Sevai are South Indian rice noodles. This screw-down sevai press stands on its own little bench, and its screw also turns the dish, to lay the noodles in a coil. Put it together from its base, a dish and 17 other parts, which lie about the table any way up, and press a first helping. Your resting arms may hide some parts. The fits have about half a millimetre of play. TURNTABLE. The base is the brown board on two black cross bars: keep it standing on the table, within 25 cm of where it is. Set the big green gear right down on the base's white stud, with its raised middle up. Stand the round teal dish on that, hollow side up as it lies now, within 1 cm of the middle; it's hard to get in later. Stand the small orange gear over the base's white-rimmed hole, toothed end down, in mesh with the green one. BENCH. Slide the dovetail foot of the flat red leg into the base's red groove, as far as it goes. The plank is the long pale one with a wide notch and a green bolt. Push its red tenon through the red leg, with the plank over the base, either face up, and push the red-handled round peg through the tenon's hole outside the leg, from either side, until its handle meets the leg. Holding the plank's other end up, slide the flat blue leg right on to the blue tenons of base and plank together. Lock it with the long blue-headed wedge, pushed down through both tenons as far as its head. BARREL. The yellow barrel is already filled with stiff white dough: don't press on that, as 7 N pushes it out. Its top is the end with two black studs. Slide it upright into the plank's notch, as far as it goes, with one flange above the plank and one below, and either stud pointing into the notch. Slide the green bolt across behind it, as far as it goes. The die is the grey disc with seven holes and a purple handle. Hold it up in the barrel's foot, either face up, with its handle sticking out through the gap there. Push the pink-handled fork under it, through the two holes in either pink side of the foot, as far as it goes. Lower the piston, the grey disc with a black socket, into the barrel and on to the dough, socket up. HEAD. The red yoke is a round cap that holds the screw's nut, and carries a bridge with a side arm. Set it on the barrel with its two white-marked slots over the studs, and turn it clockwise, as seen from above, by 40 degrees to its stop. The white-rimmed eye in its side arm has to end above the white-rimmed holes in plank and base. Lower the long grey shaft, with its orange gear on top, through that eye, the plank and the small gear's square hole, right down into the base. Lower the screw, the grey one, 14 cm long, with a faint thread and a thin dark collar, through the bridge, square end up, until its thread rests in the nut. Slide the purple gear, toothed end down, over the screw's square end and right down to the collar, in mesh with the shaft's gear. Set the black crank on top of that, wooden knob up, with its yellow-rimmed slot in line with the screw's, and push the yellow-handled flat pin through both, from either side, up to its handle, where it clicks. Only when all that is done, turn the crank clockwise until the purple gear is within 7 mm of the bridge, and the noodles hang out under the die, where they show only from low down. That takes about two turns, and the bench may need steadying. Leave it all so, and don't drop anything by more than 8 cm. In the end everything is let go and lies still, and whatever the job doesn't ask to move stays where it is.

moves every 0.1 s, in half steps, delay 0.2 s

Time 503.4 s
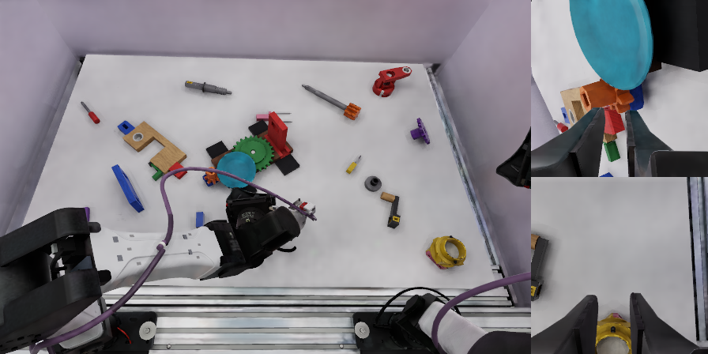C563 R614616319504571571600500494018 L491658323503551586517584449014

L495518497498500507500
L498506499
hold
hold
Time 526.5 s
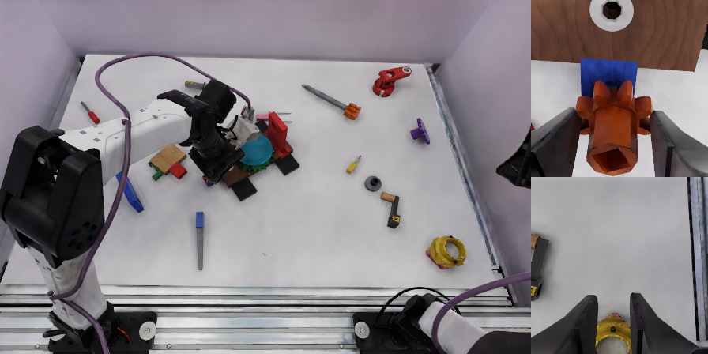C563 R614616319504571571600500494018 L474667338518598513563499422040

L506466507
L506466509505500497490
L506468509505500497490
L503474505
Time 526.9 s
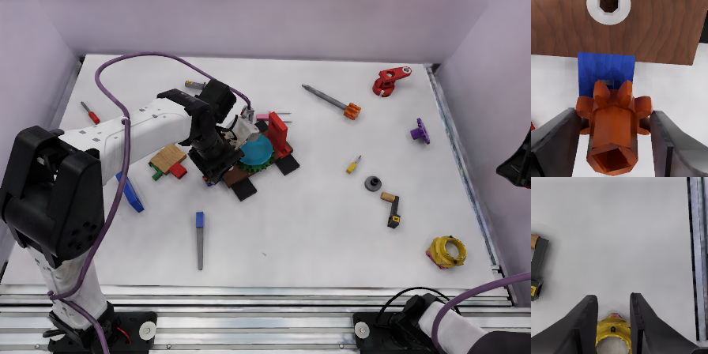C563 R614616319504571571600500494018 L473667338517598512563499422040

L502486501
hold
L500504500
L500506500
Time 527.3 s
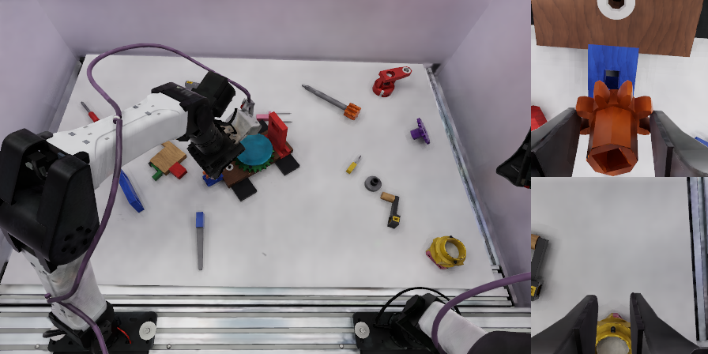C563 R614616319504571571600500494018 L474662339519597515563500422040

L500506500
L500506500
L500506500
L500506500
L500506500
L500506500
L500506500
L505506505498506500490
L510506508498512500490
L520506516500524500490
L525510519498534500490
L529514518497542503490
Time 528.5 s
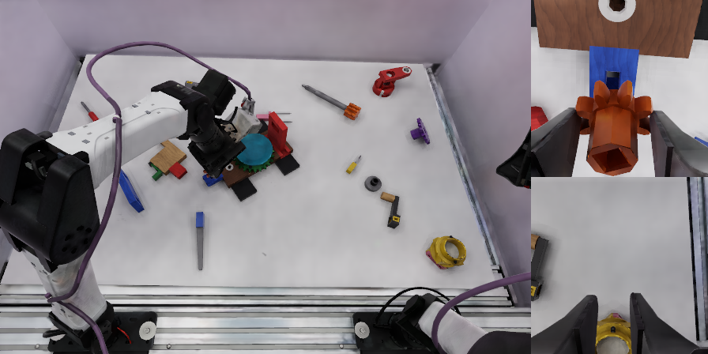C563 R614616319504571571600500494018 L475661340520597515562500422040

L529516516497544503490
L522514507497538503490
L517518502495528503490
L514518499495520503490
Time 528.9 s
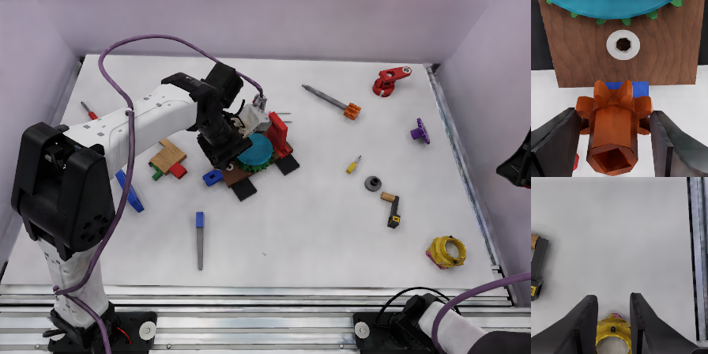C563 R614616319504571571600500494018 L479661344523596514550500414040

L515520502495516503490
L515522501495512503490
L515522501495512503490
L515522501497510503490
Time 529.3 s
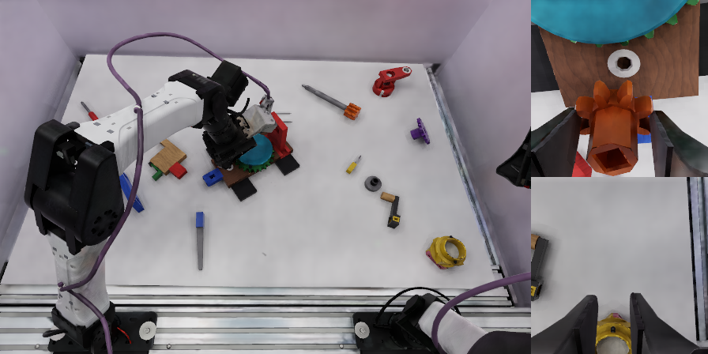C563 R614616319504571571600500494018 L481662346524596512544500410040

L512518497497510503490
L507516496497508503490
L505514497497508503490
L503512495497508503490
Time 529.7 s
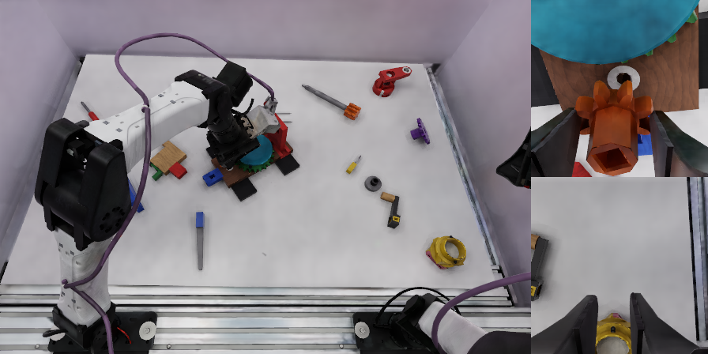C563 R614616319504571571600500494018 L483663347523597511543500410040

L501514496497508503490
L501516494497508503490
L501514494497506503490
L501508496
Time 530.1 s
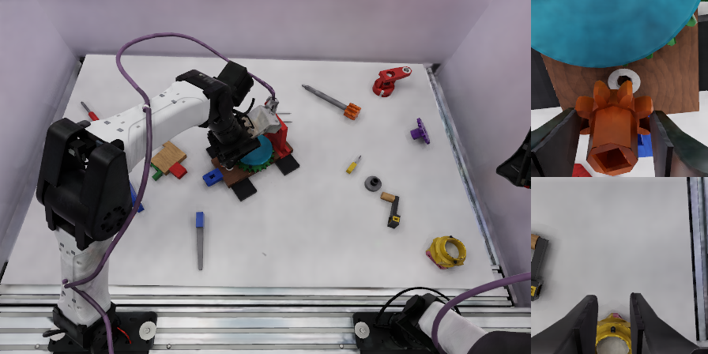C563 R614616319504571571600500494018 L483664347523597511542500409040

L501504496
hold
hold
hold
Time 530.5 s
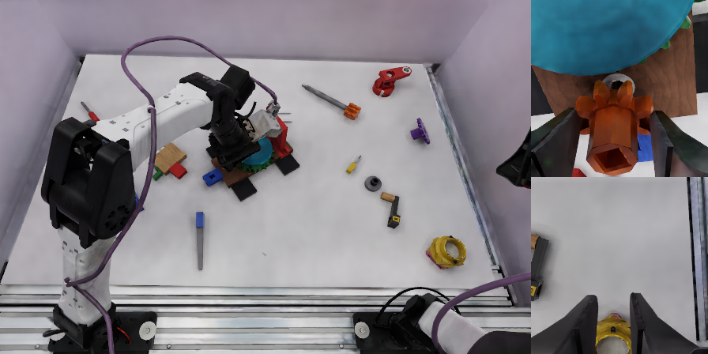C563 R614616319504571571600500494018 L484665346522597509540499408040

L502500501
L506504501499500496490
L506508501
L506512501
L505516503
L503520505
L500524502
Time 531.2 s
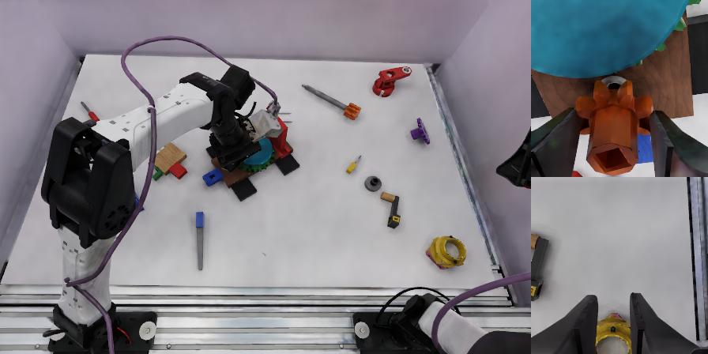C563 R614616319504571571600500494018 L484665346524597508539498408040

L500528498
L497524497
L497522495
L497516497
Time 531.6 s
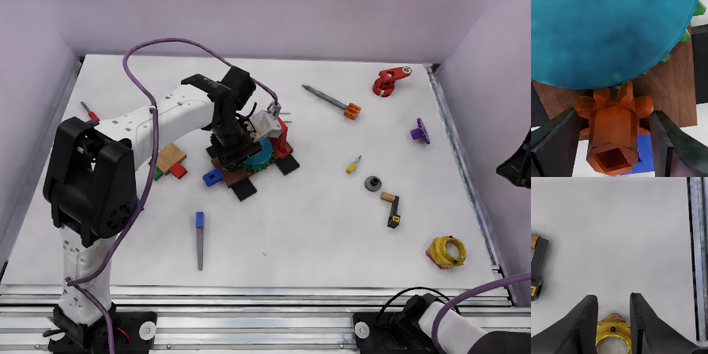C563 R614616319504571571600500494018 L485667346524597508539498408040

L498514499
L497514497
L497514495
L497512495
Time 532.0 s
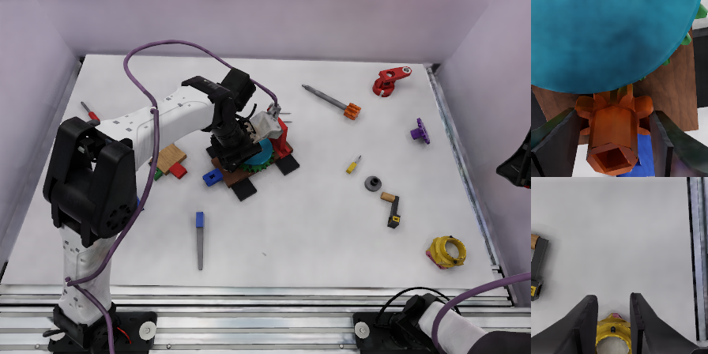C563 R614616319504571571600500494018 L485667346524597509539498408040

L498508499
hold
hold
hold
